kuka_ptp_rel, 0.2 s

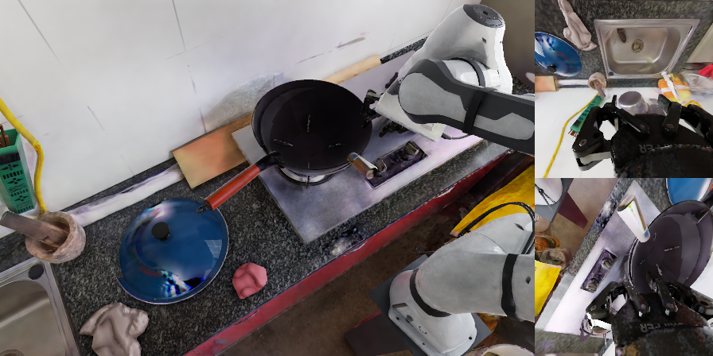R joints -6 -39 -12 -158 5 129 33, 365 -523 284, 21 15 -97, 78 58 26, 43. L joints 0 -63 11 -159 7 125 3, 349 511 412, 48 0 -88, 0 100 0, 88. Camera 51 -23 971, 42 -26 -87, -53 -85 0

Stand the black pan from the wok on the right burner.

R: PTP_REL {A1 0.48, A2 1.95, A3 -0.21, A4 -1.31, A5 0.43, A6 3.21, A7 -0.41}
